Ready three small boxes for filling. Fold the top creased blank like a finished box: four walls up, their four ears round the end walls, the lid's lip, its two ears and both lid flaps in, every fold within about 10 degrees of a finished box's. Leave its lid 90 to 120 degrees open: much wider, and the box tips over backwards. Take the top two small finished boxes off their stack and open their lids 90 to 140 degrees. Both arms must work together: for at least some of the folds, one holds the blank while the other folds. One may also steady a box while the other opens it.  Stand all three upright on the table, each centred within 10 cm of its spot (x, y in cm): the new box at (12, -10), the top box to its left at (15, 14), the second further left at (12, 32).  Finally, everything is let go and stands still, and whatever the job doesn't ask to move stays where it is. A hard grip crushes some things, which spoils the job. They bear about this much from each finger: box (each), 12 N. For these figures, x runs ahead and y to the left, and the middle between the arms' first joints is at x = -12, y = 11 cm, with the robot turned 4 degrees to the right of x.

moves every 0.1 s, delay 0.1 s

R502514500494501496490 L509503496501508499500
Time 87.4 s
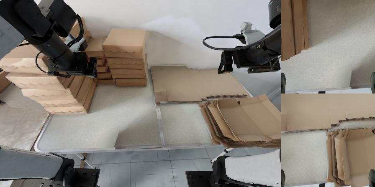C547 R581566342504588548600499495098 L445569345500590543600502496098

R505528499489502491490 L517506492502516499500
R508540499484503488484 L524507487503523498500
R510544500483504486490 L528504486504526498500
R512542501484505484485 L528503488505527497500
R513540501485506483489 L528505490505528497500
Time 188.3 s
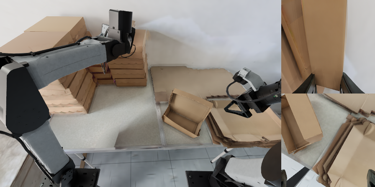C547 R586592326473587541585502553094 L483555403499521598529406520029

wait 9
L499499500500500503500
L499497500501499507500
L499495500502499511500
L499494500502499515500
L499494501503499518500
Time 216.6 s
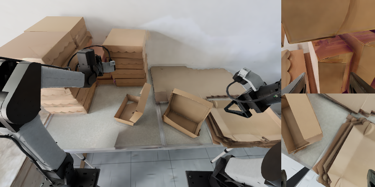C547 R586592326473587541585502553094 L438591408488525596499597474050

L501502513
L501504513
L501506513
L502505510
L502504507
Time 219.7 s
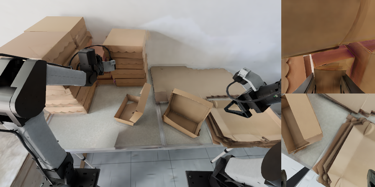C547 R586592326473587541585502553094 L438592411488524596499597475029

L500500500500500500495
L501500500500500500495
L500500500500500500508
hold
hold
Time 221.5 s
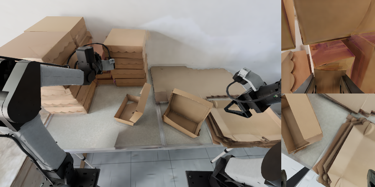C547 R586592326473587541585502553094 L438587409489525596499597475029

L505451488
L503446496499501502500
L502439500
L502437499500500503500
L501438498500501504500
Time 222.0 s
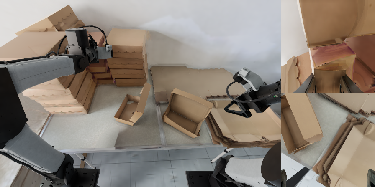C547 R586592326473587541585502553094 L439567405490524597499597476029

L501443497498501505500
L500449497497500505500
L514464497496501510500
L528481499495502514500
L527503503493501514500
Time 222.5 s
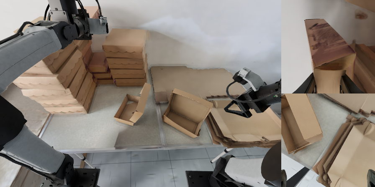C547 R586592326473587541585502553094 L442539404491517598496598482029

L529515506493500516500
L529517507495498518500
L534510506498498520500
L540505505500499520500
L539502506501499520500
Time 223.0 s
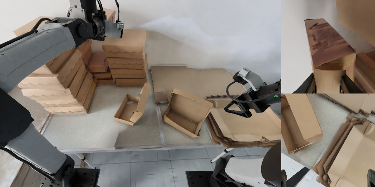C547 R586592326473587541585502553094 L458541402493522597477595477029

L533501506502498519500
L520500507503497515500
L516502507503497513500
L514503507504497511500
L515505508503498510500
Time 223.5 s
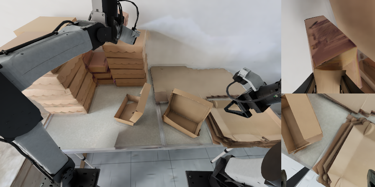C547 R586592326473587541585502553094 L471543402493520598459589479029

L516508508502498509500
L515511507501498508500
L512511508501498507500
L509510507501498506500
L509511507501498506500
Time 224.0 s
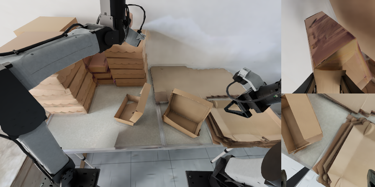C547 R586592326473587541585502553094 L476543402492517598452586481029

L510513507501498506500
L511515508500498506500
L508515508500498505500
L505513508499498505500
L502511507500498504500
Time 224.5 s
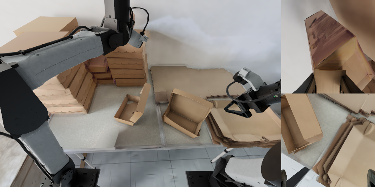C547 R586592326473587541585502553094 L479544401492515598449584483029

L502510507500498503500
L503510507500498503500
L503510507499498503500
L503510506
L502506504
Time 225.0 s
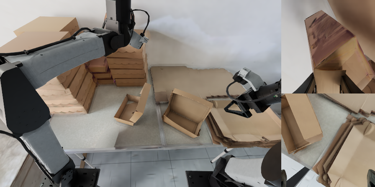C547 R586592326473587541585502553094 L479546403490515598447583482029

hold
L499496500
L500495499
L500496499
L500496499
L500496499
L500496500
L500496500
L500497500
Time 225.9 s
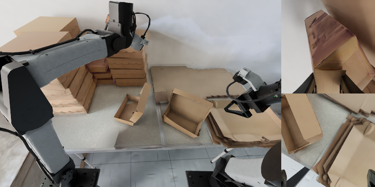C547 R586592326473587541585502553094 L480547403489516598446582481029

hold
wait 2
L500505500
L500510500
L500513500
L500515499
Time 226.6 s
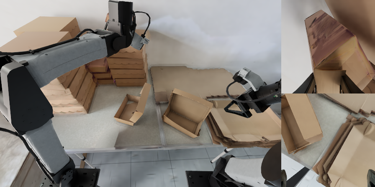C547 R586592326473587541585502553094 L480547404489515598447583482029

L499514499
L499512499
L499512498
L499511498
L499511498
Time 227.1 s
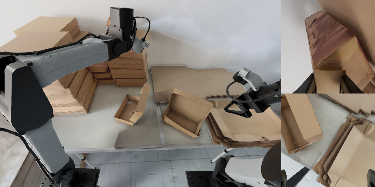C547 R586592326473587541585502553094 L480551404489515598447582482029

L498510498
L498509497
L498508497
L498506497
L498506497
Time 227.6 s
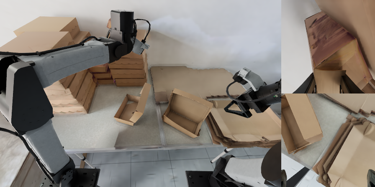C547 R586592326473587541585502553094 L480552404489514598447583482029

L498506497
L498506497
L498505497
L498504498
L499504499
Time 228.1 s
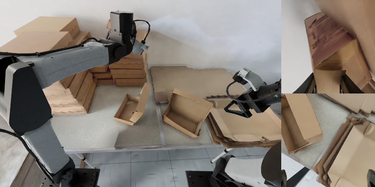C547 R586592326473587541585502553094 L480553403489514598447583483029

L499504499
L500504500
L500504500
L500504500
L500504500
L500504500
L500503500
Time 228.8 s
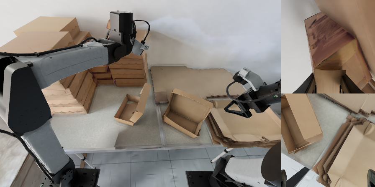C547 R586592326473587541585502553094 L479553403489514598447583482029

L500503500
L500503500
L500503500
L500502500
L500502500
L500502500
L500502501
L500502501
L500502500
L500502500
hold
L500502501500500500514
L500501501
L501498501
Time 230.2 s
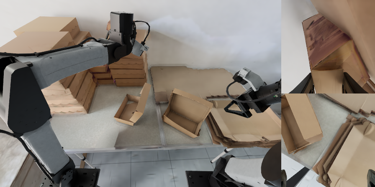C547 R586592326473587541585502553094 L479554403489517598446582480038

L502492502503500498496
L502489502504500497504
L502489502504500497500
L503488498504500497500
L503488493504500497500
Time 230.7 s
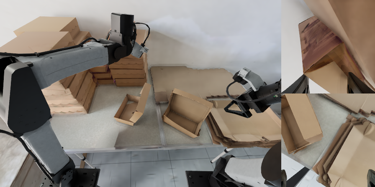C547 R586592326473587541585502553094 L479555403489518598445581479045

L503489488503500498500
L502489484503500498500
L499488474503499490500
L497483467505497482500
L496482473507493460500
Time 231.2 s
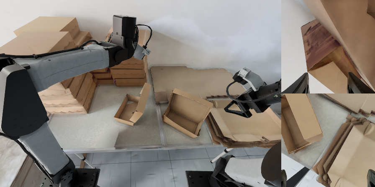C547 R586592326473587541585502553094 L482556398490518598447582480045

L496484483509490442500
L495491493509489430500
L495496496508488424500
L495496497509488421500
L496495497509488418500
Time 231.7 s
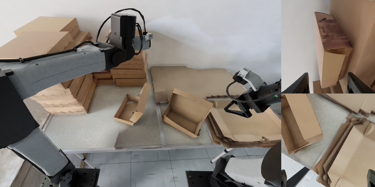C547 R586592326473587541585502553094 L482553393491516598514598486045

L496495497509488418500
L497495497509488417500
L497495497509489420500
L497495497509489423500
L497494497509489426500
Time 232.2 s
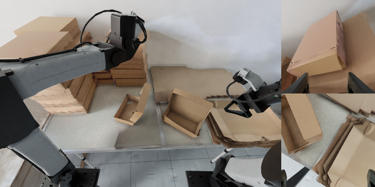C547 R586592326473587541585502553094 L482553393490516598589545502045

L497495497508489427500
L497495497508489428500
L496494497508489428500
L496495497508489429500
L496495497508490429500
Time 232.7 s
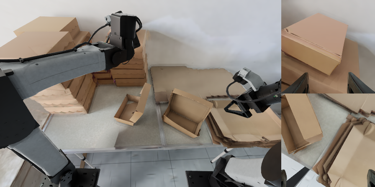C547 R586592326473587541585502553094 L482553393490516598591461515045

L487489497501497447500
L478482497496506464500
L470476496491513478500
L469470494490518485500
L477470492489522489500
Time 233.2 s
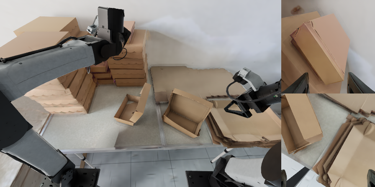C547 R586592326473587541585502553094 L474550395497522598557420519045

L482478490487525492500
L485486490485526494505
L485489489484527494505
L496495488488522496500
L507505490491516499500
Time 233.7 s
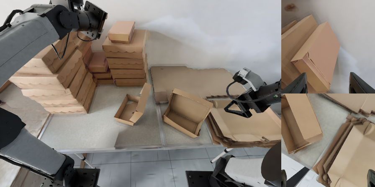C547 R586592326473587541585502553094 L460537395520530593549415517049

L513516493492512501500
L512513495494509502500
L508507497497506502500
L505503498499504502500
L503500499500503502500
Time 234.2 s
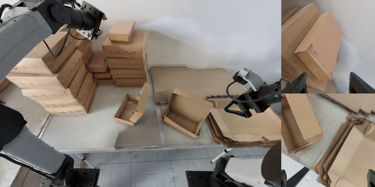C547 R586592326473587541585502553094 L461539393530537588549415519049

L502498500
L501498500
L500498500
hold
hold
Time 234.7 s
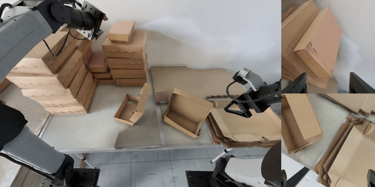C547 R586592326473587541585502553094 L462539393532538587551416518049

L507505501501494495500
L515511502501490490500
L521516503502486486500
L517513503503482483500
L512504503506479481500
L509498503508477479500
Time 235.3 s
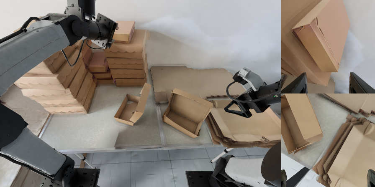C547 R586592326473587541585502553094 L473549393529539588543413524049

L507496503508477480505
L504495503508479481505
L500496504507481483500
L496500505504485488500
L496504505502487490500
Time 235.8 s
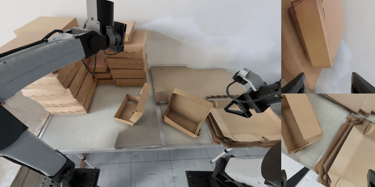C547 R586592326473587541585502553094 L479550393518529594522406525053

L498507504501488492500
L501510503501490492500
L502511503501490492500
L500512503501491493500
L500512504500491493500
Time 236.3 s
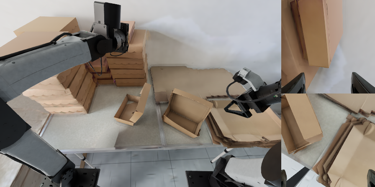C547 R586592326473587541585502553094 L481551394512525596512404524053

L499512503500492494500
L498510502500493496500
L496507501500494497500
L495507501500495498500
L496508501499496498500
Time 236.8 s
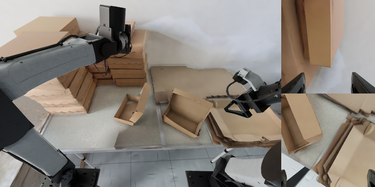C547 R586592326473587541585502553094 L483552394508524597507403524053

L496508501499497498500
L497508501499497499500
L498506501
L499502501
hold
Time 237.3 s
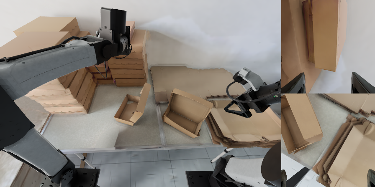C547 R586592326473587541585502553094 L481554394505525597505403524053

hold
hold
L501502508
L501503516
L501503516
L501497516
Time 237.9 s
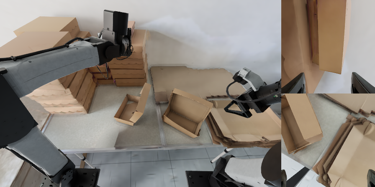C547 R586592326473587541585502553094 L482557396504526596505404526053

L499490515503502498500
L499486515504502498500
L500488514503502498500
L500490510502502499500
L501490510
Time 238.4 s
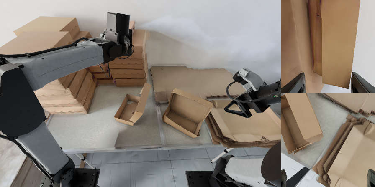C547 R586592326473587541585502553094 L483559401504526596505404526053

L500490510
L500490509
L499491509
L499493509
L499493508
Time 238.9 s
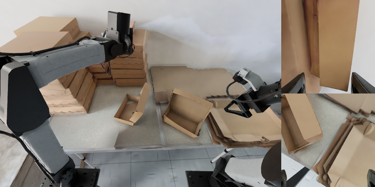C547 R586592326473587541585502553094 L483558404505526597504403526053

L499494507
L498494505
L498493504
L498493504
L498493504
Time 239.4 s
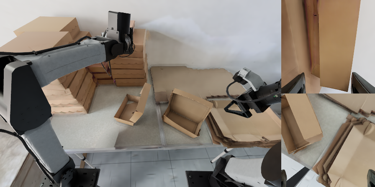C547 R586592326473587541585502553094 L483558405505526597504403525053

L498494503
L499496501
L501498500
L502498499
L501499500
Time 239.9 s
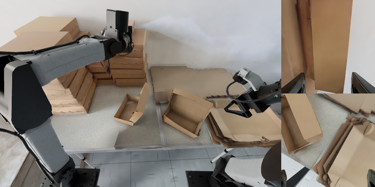C547 R586592326473587541585502553094 L483557406506525597504403524054

hold
hold
L500502499
L500502499
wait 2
L500501498
L500500496
L499500495
L499499493
L498499494500500500495
L498500494500500500495
